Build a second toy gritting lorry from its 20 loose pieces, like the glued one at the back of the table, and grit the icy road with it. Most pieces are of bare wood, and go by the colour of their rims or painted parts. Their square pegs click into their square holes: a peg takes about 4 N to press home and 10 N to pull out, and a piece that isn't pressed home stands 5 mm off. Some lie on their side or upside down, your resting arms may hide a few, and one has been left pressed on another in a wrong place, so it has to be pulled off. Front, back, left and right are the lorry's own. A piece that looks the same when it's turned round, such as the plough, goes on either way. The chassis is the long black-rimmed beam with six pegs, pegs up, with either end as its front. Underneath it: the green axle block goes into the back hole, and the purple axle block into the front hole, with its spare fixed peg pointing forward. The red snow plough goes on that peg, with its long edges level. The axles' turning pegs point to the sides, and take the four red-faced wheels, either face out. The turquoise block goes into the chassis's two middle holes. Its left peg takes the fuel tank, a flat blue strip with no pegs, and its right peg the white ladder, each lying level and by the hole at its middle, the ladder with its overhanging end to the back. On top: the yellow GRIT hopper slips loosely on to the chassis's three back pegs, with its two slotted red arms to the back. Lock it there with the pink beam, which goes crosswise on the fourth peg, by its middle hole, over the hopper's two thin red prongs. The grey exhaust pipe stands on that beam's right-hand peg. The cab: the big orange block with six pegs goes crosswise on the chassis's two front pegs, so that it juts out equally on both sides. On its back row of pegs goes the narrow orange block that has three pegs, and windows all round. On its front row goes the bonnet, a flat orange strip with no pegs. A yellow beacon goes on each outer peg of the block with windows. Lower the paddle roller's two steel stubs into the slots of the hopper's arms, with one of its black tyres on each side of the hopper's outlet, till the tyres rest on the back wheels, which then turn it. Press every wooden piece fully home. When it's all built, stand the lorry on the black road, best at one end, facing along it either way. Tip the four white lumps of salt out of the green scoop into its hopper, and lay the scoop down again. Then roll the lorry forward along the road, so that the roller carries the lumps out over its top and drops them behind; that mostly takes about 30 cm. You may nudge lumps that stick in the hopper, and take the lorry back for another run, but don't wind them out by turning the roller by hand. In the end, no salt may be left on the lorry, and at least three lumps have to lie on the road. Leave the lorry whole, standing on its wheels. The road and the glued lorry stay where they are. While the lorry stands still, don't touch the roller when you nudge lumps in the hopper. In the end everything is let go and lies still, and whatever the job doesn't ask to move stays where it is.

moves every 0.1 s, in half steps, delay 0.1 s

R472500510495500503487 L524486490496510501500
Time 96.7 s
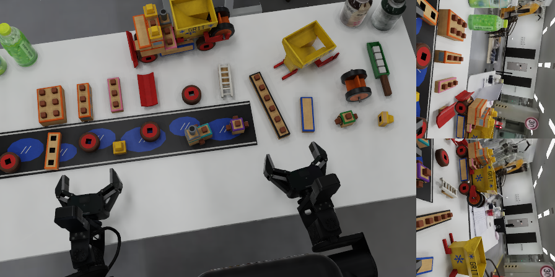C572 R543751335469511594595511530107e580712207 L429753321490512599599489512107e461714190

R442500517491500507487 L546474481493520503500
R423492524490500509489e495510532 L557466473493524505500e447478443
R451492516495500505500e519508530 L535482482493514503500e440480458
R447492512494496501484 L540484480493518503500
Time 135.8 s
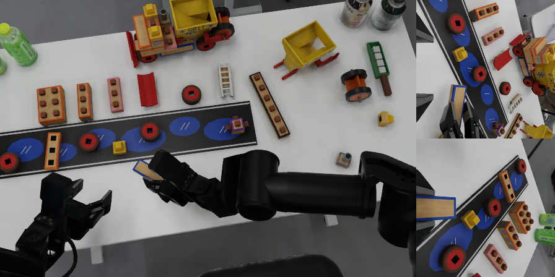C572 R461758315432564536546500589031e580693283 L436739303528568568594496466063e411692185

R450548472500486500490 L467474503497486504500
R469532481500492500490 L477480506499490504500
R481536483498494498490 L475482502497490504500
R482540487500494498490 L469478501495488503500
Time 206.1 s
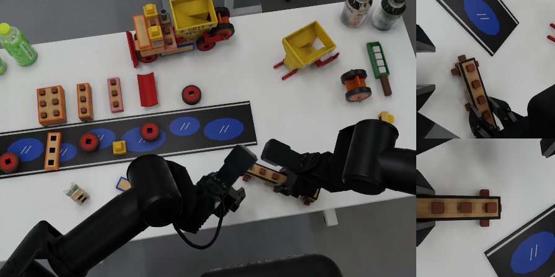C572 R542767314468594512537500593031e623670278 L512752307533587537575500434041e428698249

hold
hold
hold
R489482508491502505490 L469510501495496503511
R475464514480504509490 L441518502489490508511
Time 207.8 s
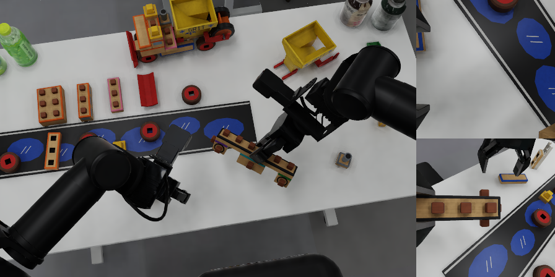C572 R525741323446580474540551576031e610664291 L473763309510598515588498452086e416687252

R471462517482504509490 L435520501486490510509
R484478510489502504490 L459512501491494505500e488474514
R487482508491502505490 L467508501493494503511e488472514
R487482506489502504490 L461510502493496507511
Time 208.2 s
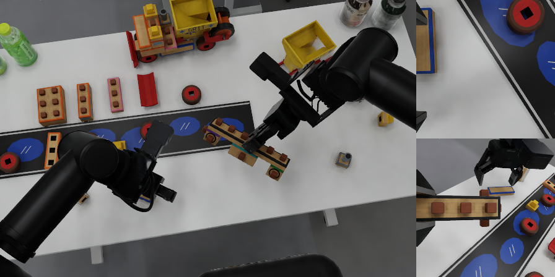C572 R520735326440573467539562568031e604663295 L463766309505600507591498458098e415684254

R485482506489502504490 L463510502493494507508
R487484504491502505490 L474508500495496505500
R491490503493502503490 L478508498
R492490501493500503490 L482508499496498501500e492480509
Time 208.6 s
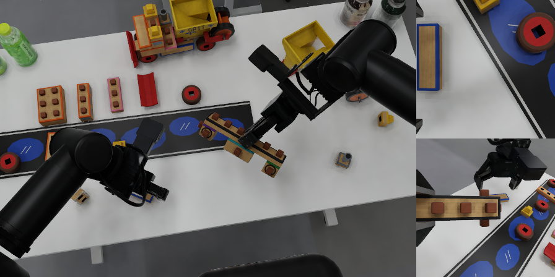C572 R518732328438570465538567564031e602662296 L458768309502600504592500460107e414682255

R492490501493500503490 L480506499495496503500e492476513
R493492503 L475504502497496506500
R494494501494500501490 L478504500
R494494499494500501490 L482504499498498502500
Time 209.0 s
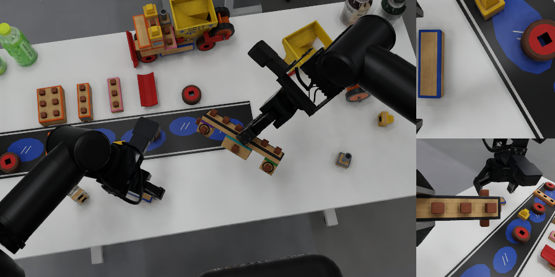C572 R517729329436567463537570561031e600662297 L455769309501600502593500462107e414679257

L488504498
R499502496 L494502499
R499502496 L496502497
R499502496 L496502497
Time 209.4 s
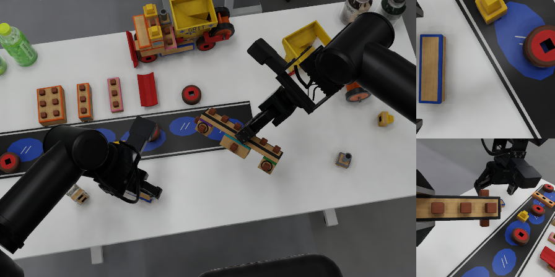C572 R516729329436566462537571560031e599661298 L454769309500600501593500463107e413679257

R501502496 L496502497
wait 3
L498518498
L498532498
L503536494498502500500
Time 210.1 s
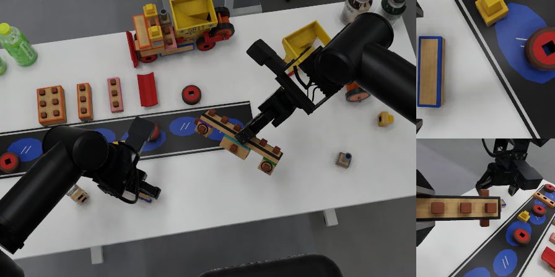C572 R516729329436566461537571560031e599661298 L452772309500600501593501463107e414679257

L505528495
L505516497
L505514497
L504514499e505494509
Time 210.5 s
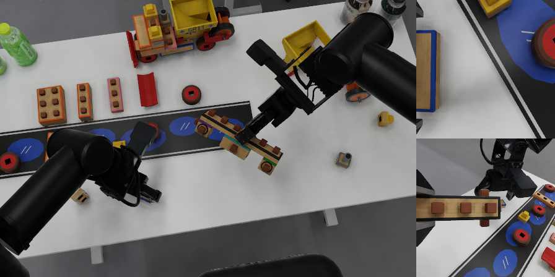C572 R516729329436566461537571560031e599661298 L453776309500600501593500462107e415681257

L504516499e504494511
L498514502
L500512502
L504510501
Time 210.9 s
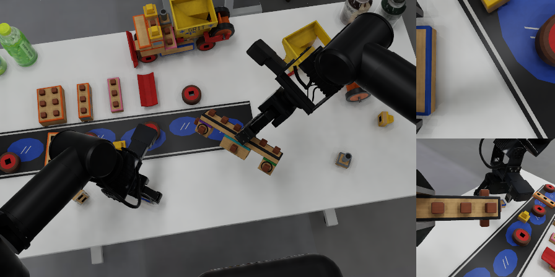C572 R516729329436566461537571560031e599661298 L453779308500600500593500462107e416680258

L504508501
L504506499498502500460
L504504499500500500460
L504500501500500500460
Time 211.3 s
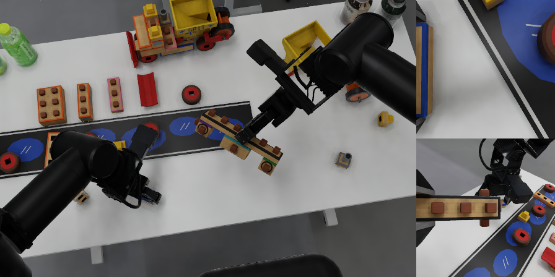C572 R516729329436566461537571560031e599661298 L453780308500600500592500462097e416681259

L504500501500500500460
L502500500500500500460
L504500501500500500460
hold
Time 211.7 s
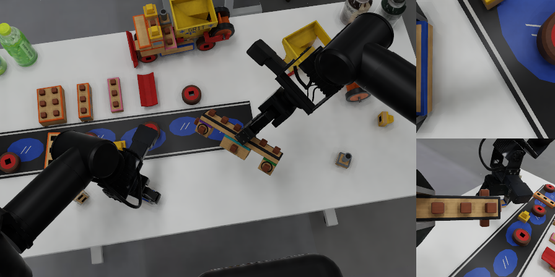C572 R516729329436566461537571560031e599661298 L453780308500600500592500462095e416681259

hold
hold
hold
R482520501493494503490 L521480506509502495490
R461538502489488506490 L543460511515502492490
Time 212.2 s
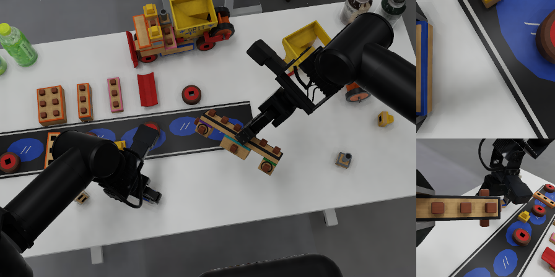C572 R516730329436565459535573559031e596662299 L455779309500600502592500462095e416681258

R451548500487486504490 L551452510518502491490
R471526503494492501490 L553452511518504491490
R491508505 L553450509518504491490
R499496506 L553450511518504491490
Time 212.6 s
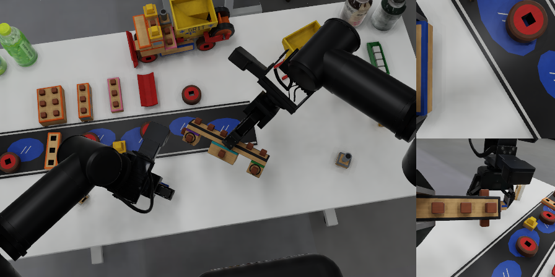C572 R510736328437561451530577557031e586664301 L465769312507599515592500460095e412680255

R499498504 L551452510520502491490
R499498504 L553450509520502489490
R499498504 L554452507518504489490
R499498504 L551452508518504491490
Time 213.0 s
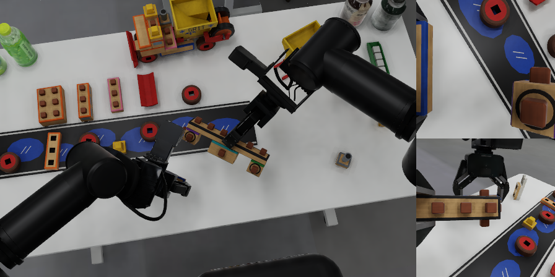C572 R509736328437561451530577557031e586664301 L476759314514595528591499458095e410681252

L553450511518504491490
L553452511518502491490e505514493
L553450511518502491490e507516493
L560450508518504491490
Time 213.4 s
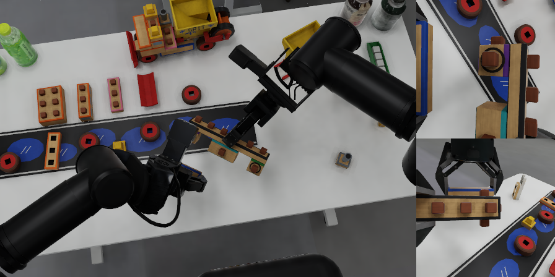C572 R510736329437561452530576557031e586664301 L486749317520590540590499457095e411682251

L555450509520504491490
L553452509518504491490
L548458506515502492490
L541464507513502492490
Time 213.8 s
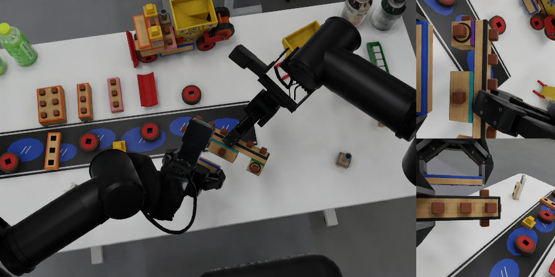C572 R510736329437561452530576557031e586664301 L496740319525582551590500456095e412684251

L534472504509504493490
L524478504507502495490
L521488508507502497490
L519496509506502499490
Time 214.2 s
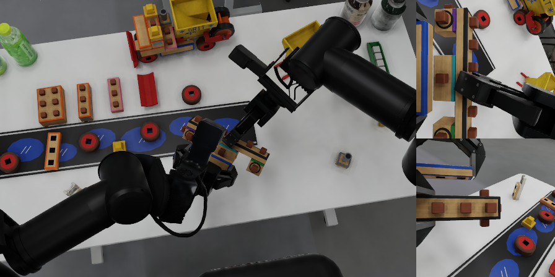C572 R509736329437561452530576557031e586664301 L501736320528578555589500454095e414685252

L517502507
L513504506502500498490
L513504508
L513504506502500498490
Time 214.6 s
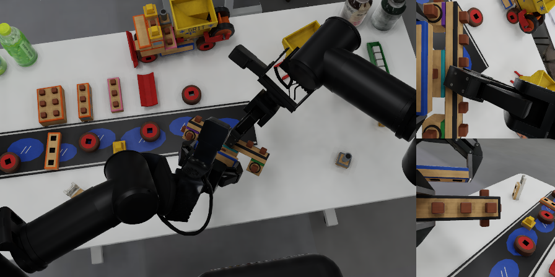C572 R509736329437561452530576557031e586664301 L504736322529577557589500454095e416686253

L509504506
L506508503
L502506502
hold
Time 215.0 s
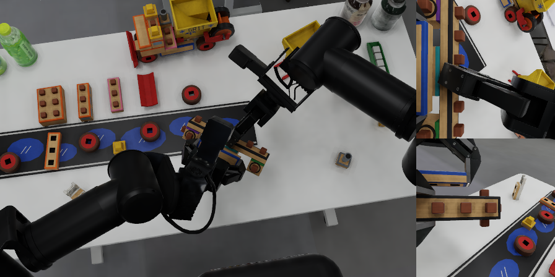C572 R509736329437561452530576557031e586664301 L505737323529576557589500454095e417687253

hold
hold
L505504497498502498490
L507506495
L505506497
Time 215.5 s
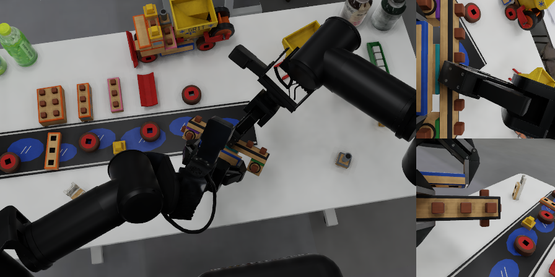C572 R509736329437561452530576557031e586664301 L506737323531576557589499454095e417687253

L502504498
L502504502
L502504502
L502504502
